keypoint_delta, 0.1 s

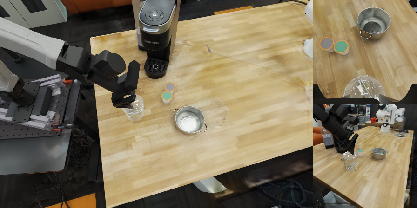R -102 540 288, 64 77 -4, -7 0 -100, 55. Camera 664, 0 89 45, 100 1 0

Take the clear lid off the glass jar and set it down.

R500500500499500492501500508
